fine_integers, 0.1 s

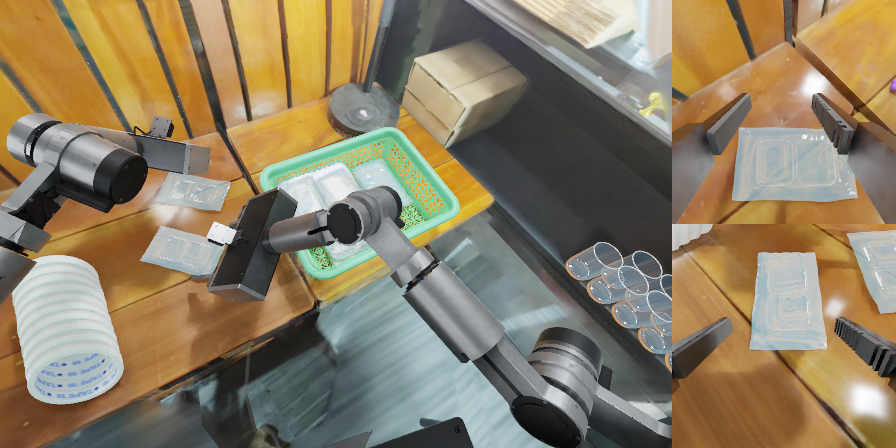R 536 162 35, 32 61 -73, 88 -47 -1, 85. L 742 181 65, 59 -24 -77, -38 -92 0, 50. Camera 286 68 559, 44 -23 -87, -26 -96 12
53569,16186,3524,-22357,-13389,-8837,8495,74214,18101,6450,27816,-5555,10086,4970

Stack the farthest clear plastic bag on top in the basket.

53802,16577,2651,-22343,-13393,-8935,8520,74191,18127,6429,27820,-5554,10084,4969
